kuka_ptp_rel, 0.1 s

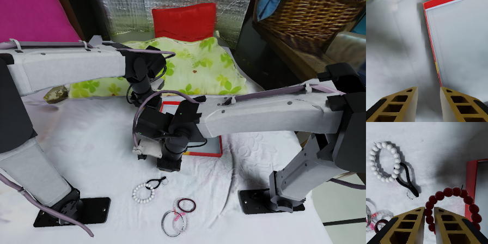R joints 70 99 70 -47 -3 -10, 113 33 75, 3 24 -97, 99 -16 -1, 9. L joints -37 102 83 -56 -5 -16, 322 89 117, 27 -7 -96, -34 -94 -2, 25. Camera -86 4 542, 62 -6 -78, -6 -100 4

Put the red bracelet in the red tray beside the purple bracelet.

R: PTP_REL {A1 -4.56, A2 0.81, A3 0.73, A4 -0.04, A5 -0.14, A6 -0.14}
R: GRIP(2.7)
L: PTP_REL {A1 3.32, A2 -1.94, A3 -1.15, A4 -2.52, A5 0.65, A6 0.83}
L: GRIP(26.0)
